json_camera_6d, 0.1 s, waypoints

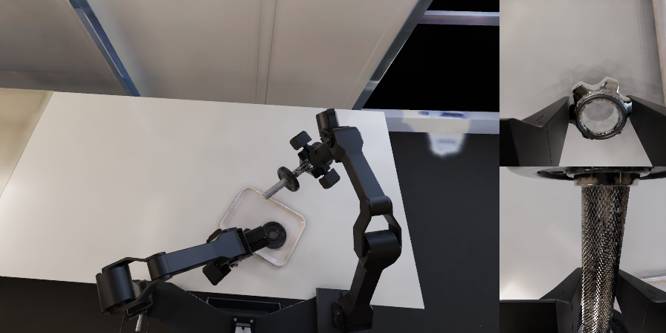R 182 -1 848, -25 28 93, 59 81 -8, 20. L -56 303 837, -4 45 89, 73 -59 33, 41. Camera 914, 1 -43 -90
{"right": {"position": [0.182, -0.001, 0.848], "rotation": [0.769, -0.525, 0.365, 0.588, 0.805, -0.081], "gripper": 0.020}, "left": {"position": [-0.056, 0.303, 0.837], "rotation": [-0.679, -0.670, 0.302, 0.733, -0.595, 0.329], "gripper": 0.041}}

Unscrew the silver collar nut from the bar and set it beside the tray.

{"right": {"position": [0.183, -0.001, 0.848], "rotation": [0.771, -0.529, 0.356, 0.590, 0.803, -0.085], "gripper": 0.000}, "left": {"position": [-0.057, 0.306, 0.840], "rotation": [-0.677, -0.668, 0.308, 0.735, -0.596, 0.324], "gripper": 0.000}}
